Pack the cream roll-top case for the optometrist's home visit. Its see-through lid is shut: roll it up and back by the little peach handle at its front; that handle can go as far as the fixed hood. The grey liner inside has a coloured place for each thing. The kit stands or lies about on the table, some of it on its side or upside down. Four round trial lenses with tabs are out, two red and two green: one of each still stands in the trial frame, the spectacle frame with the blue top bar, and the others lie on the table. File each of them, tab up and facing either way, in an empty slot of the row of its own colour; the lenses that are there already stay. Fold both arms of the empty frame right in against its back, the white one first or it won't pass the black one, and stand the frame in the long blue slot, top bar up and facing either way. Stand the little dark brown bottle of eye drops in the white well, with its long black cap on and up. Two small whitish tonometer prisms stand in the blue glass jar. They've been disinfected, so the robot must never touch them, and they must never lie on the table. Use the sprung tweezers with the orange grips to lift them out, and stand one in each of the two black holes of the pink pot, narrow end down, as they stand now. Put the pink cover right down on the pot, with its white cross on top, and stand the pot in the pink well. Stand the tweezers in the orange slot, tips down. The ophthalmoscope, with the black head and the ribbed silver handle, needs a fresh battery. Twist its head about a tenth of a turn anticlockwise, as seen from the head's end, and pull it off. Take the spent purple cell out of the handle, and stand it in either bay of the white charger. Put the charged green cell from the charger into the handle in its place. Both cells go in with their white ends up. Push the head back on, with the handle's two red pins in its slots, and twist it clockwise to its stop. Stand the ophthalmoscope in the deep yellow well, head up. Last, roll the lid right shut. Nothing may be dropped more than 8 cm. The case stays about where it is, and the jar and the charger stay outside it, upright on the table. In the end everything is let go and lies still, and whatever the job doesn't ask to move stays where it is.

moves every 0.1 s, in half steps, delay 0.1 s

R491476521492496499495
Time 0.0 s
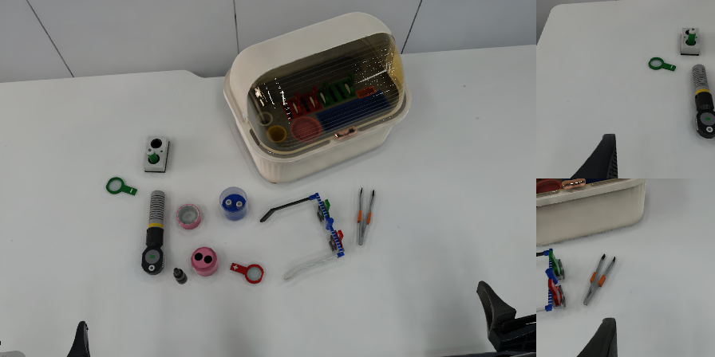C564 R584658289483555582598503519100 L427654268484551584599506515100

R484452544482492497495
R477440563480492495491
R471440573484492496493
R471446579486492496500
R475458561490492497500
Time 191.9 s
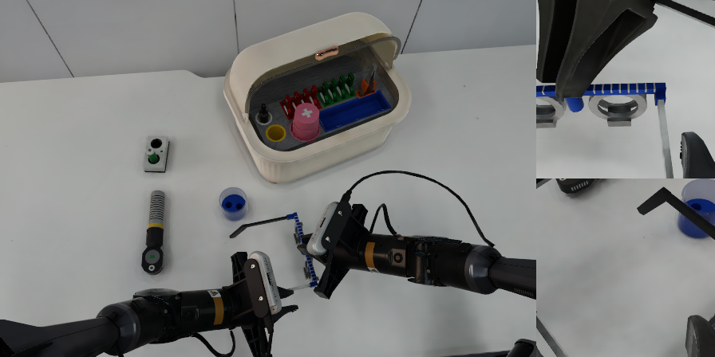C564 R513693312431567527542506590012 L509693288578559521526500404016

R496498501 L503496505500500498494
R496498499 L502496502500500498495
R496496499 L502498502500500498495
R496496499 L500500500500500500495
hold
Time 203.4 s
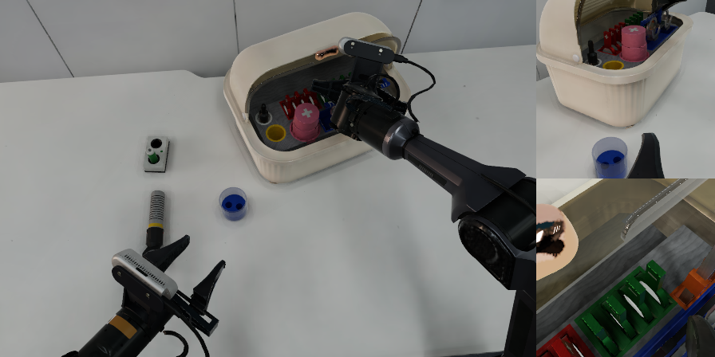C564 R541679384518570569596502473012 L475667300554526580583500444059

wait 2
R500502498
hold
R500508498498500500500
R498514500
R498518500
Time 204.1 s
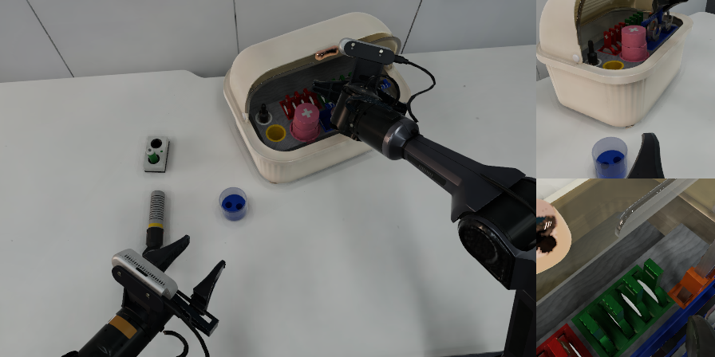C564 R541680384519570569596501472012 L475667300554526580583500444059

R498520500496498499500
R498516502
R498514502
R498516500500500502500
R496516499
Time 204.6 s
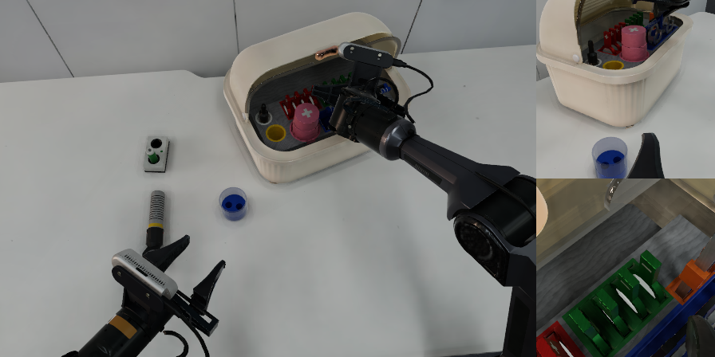C564 R542683384520571567596500472012 L475667300554526580583500444059

R496518499
R496522499501500504500
R496520499
R496516499
R494510499
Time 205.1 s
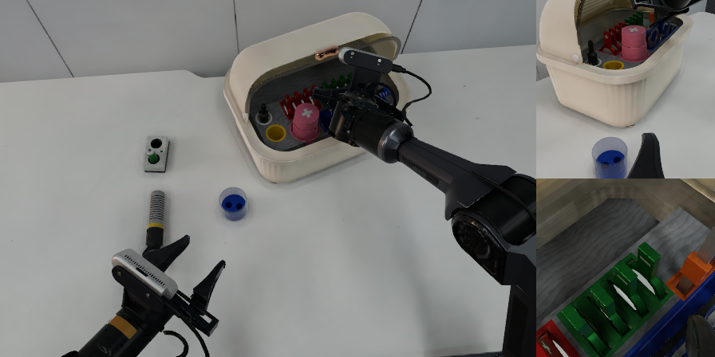C564 R542686383520571568596501470012 L475667300554526580583500444059

R496506499
R496506499
R494506499
R496504499
R496502499
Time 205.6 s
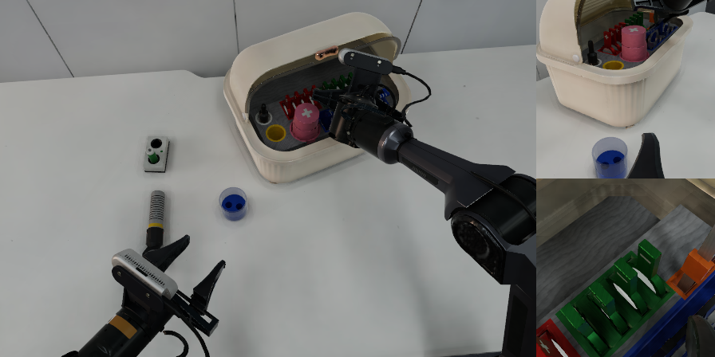C564 R542686383520571568596501471012 L475667300554526580583500444059

R496504499
R496504499
hold
hold
R500500500
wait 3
R500500500500500500514
R500500500500500500512
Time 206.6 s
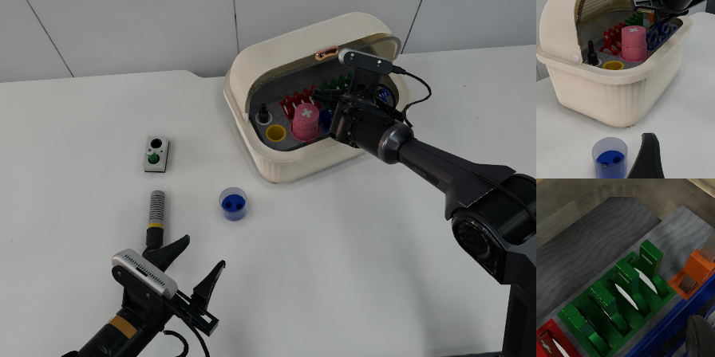C564 R542686384519571568596502471014 L475667300554526580583500444059

R500500500500500500507
hold
R504500499
R504498499
R497482481 L503516505503508521500
R489464464 L507530507506514541500
R488456458 L509544507509524562500
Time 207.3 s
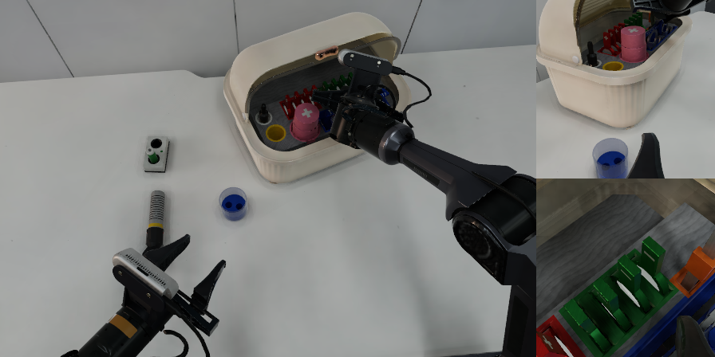C564 R542686383519571568596502472023 L476667300555527579582504442059

R484454457 L507558507510528574500
R490472470 L503566508511532578500
R497486481 L497566508511536580500
R502496488 L491564507511538578500
R501496490 L487566506509540580500
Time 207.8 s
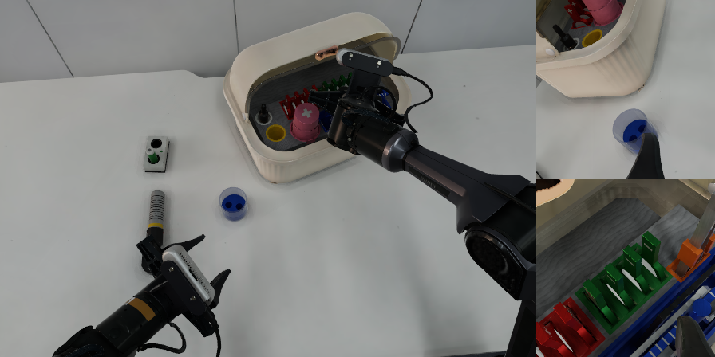C564 R539680378518570569596503472023 L477678302551550570555543429059

R499496492 L483562508509544578500
R499494494 L477562507507544576500
R499496494 L471560506506546574500
R499496496 L467560505504548573500
L461558507502548573500
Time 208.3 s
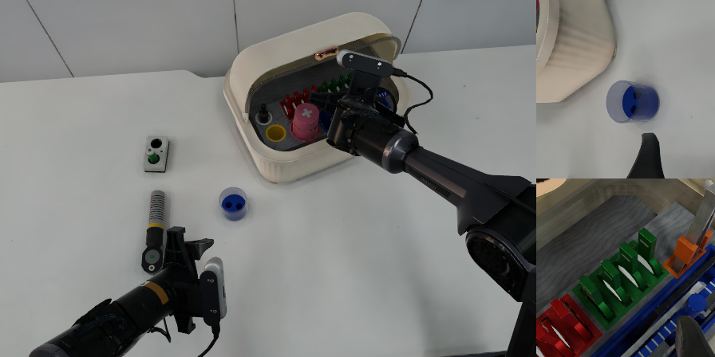C564 R540680377519571568596502471023 L474690304540570559501564423059

L457558506502550573500
L452554507500552571500
L449552507498554570500
L442548508494556570500
L438546507492556570500
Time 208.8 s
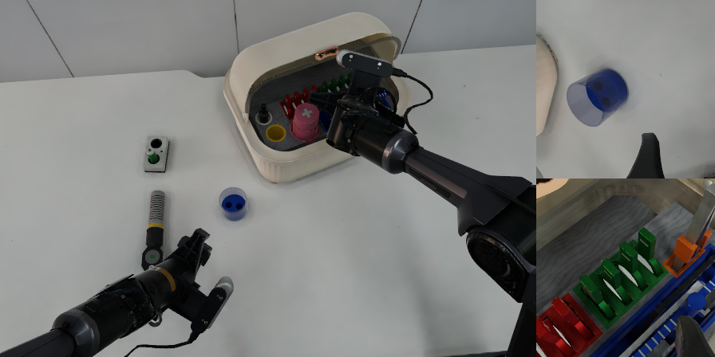C564 R539679377519571568596503471023 L467700306522585547445551434059

L434544507490556567500
L432542507489554565500
L428536508486556567500
L426532510483558566500
L428526508481552560500
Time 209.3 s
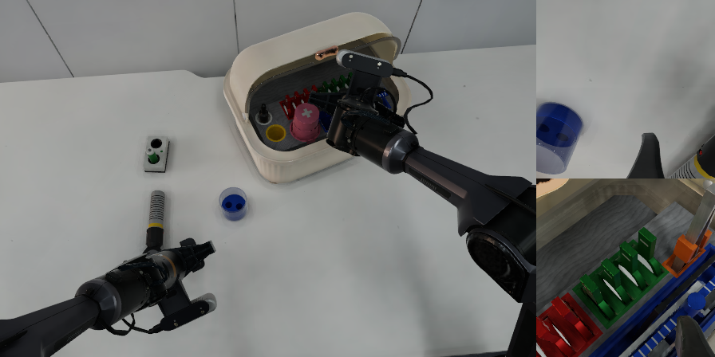C564 R539679377519571568596502471023 L457708308500593537408515463059

L430522506482548554500
L441516506486538544500
L449512505487530536500
L464508501490518525500
L474504498494510515500
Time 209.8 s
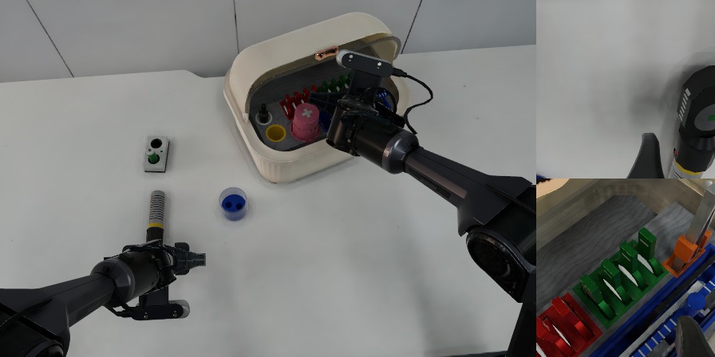C564 R539679377519571568596502471023 L448711310483593531402485491059

L480502497497504510500
L482502497497502508500
L482502495497500506500
L482502495497500506500
L486502496
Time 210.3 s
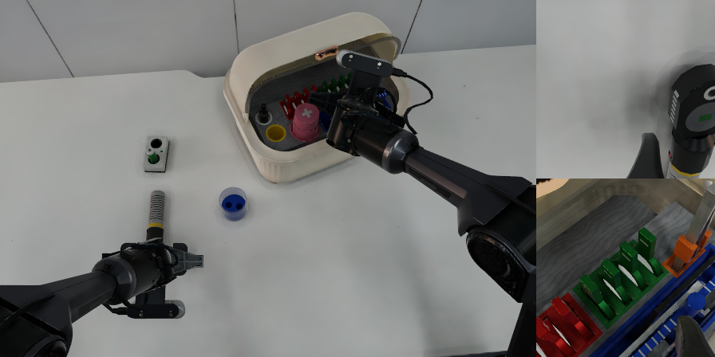C564 R539679377519571568596502471023 L447712310480593531402481494059

L492502497
L497502495
L498502498
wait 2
L496518501
L491532505
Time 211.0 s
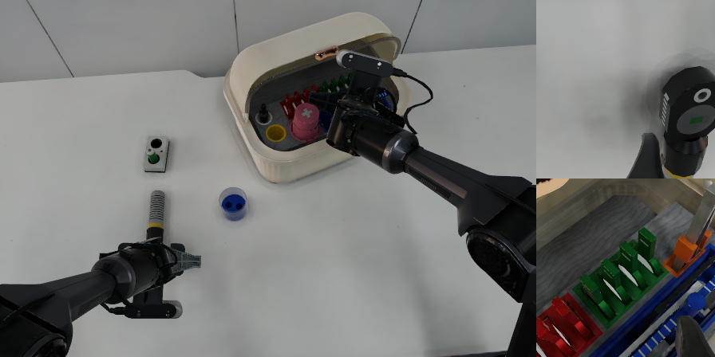C564 R539679377519571568596502471023 L445712310478593530402479495059

L493532507
L499530508
L501526508
L503524507
L503520505
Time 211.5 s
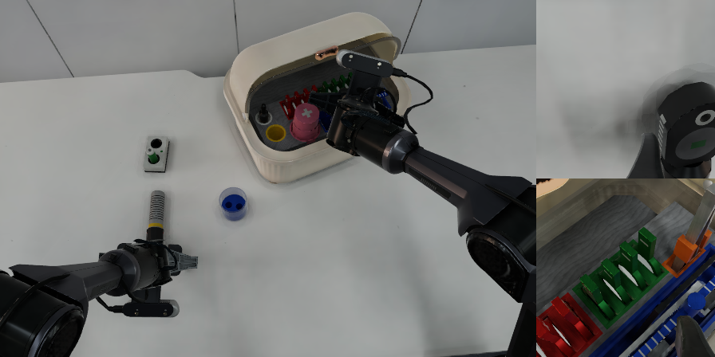C564 R539679377519571568596502471023 L443718312477593529403477495059

L503520505
L503520505
L505520505
L505516505
L508510503
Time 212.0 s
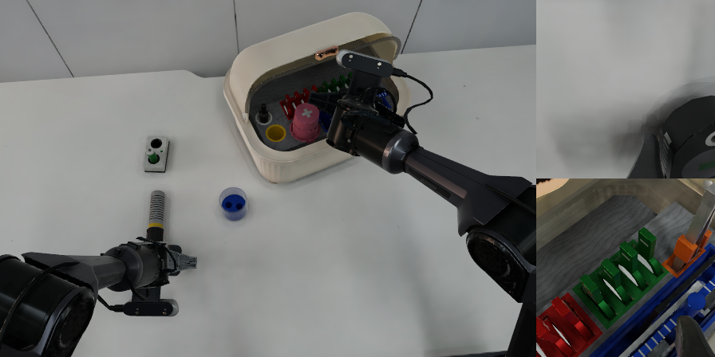C564 R539679377519571568596502471023 L442722312477593529403477496059

L508504503
L510502503
L510502501
L510502501
L508502501
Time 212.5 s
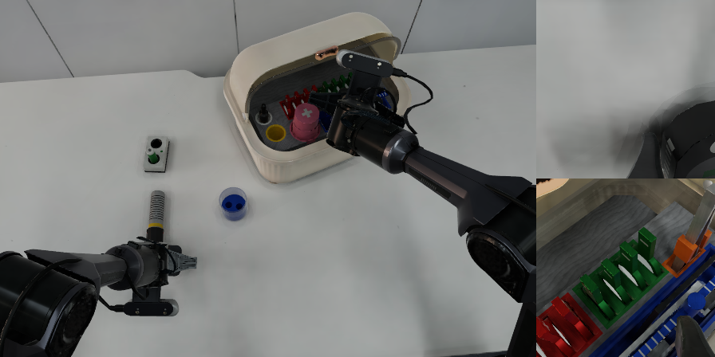C564 R539679377519571568596502471023 L442722313477593529403478495059

L504500501
hold
hold
L500500500500500502471
L500500500500500502471
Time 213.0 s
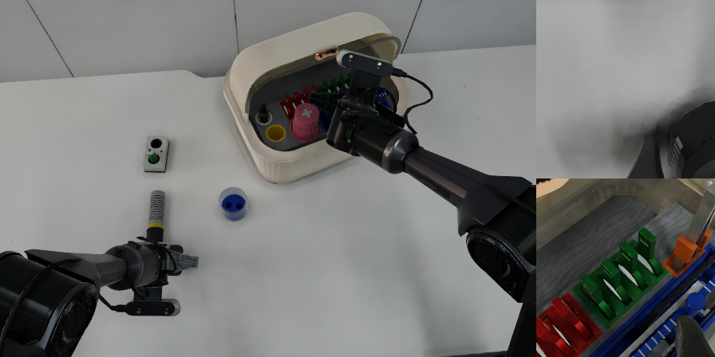C564 R539679377519571568596502471023 L443723313479593529402479495053

L500500500500500500484
L498500500502498500489
L498500500500498502488
L500500500500500500488
hold
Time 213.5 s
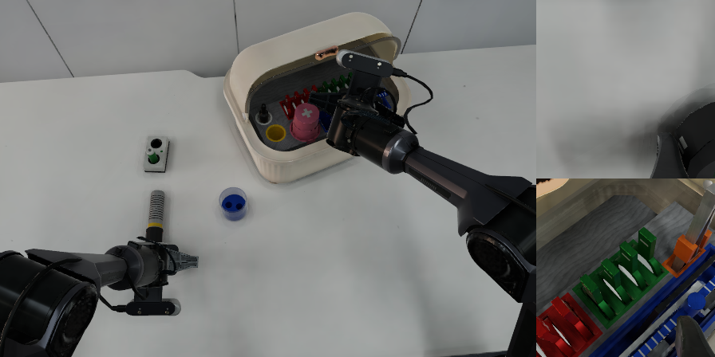C564 R539679377519571568596502471023 L442723313479593530402479494042

hold
R487498478498478498500 L500478498
R472494454499456496500 L502456498
R453494431500432498505 L507450497505494495490
R437492420502416500505 L508452497508486489490
R435494418508410501506 L523462491514472472490
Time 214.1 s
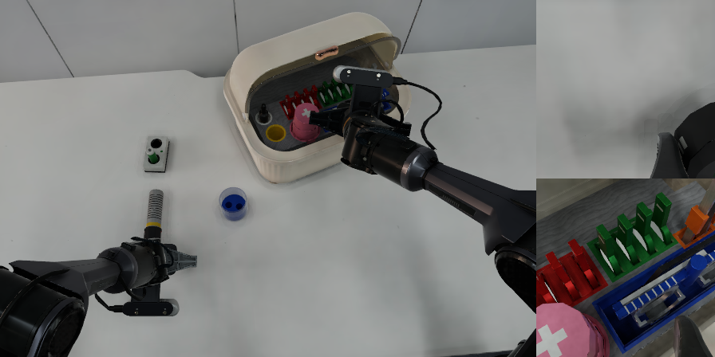C564 R537679368504572569600500493026 L443718312480593529402481493042

R435496416512410502500 L536468485520464458490
R437506414514410504506 L547470484522452445490
R440512413515410506505 L554468491523446437490
R442528413515412510507 L555462500522444432490
R444540411514412514505 L552460503520442430490
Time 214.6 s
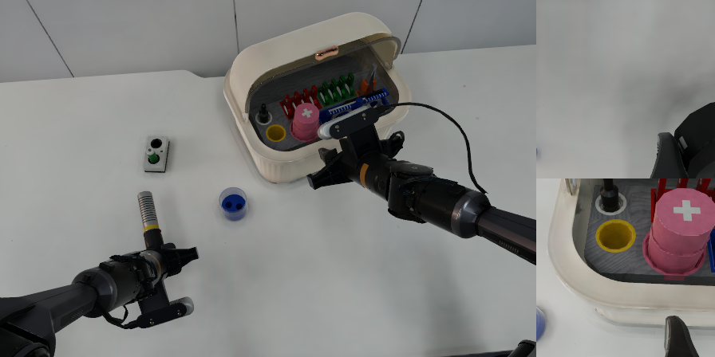C564 R525680350460568562584501554036 L449712309497593537407511465042

R434556412515414520507 L549456509516442430490
R425564417516418529505 L546454515514444429490
R408570424513422536507 L544450520510444427490
R397570427512424542505 L543446524508444426490
R396552439514434544500 L543444526505448424490
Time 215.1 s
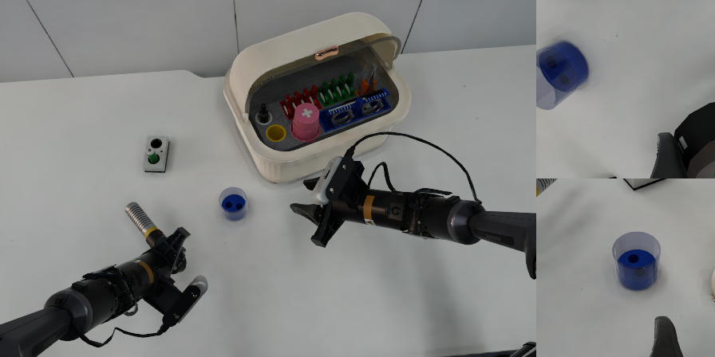C564 R510694333422555531540505592047 L456706310520586548444550434042

R398532449516442547500 L543442526502452426490
R411510469516458543500 L542442530499454423490
R426498477515468538500 L542442532497456423490
R454492483510480526500 L544440532495458421490
R477490491506488517500 L546440535491462420490
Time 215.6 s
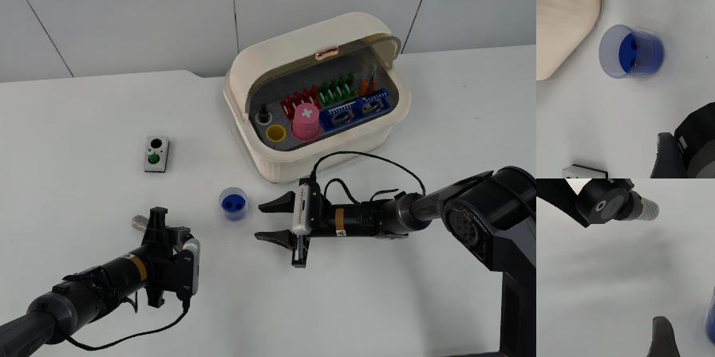C564 R492702325405532506507502600048 L462698314539572557499562422042

R491492495503494510500 L547440537487464417490
R495492495501496508500 L551438540484468415490
R496494497499498506500 L557432542482474415490
R496494497499498506500 L558430545482478415490
R496496499 L557432538481484421490
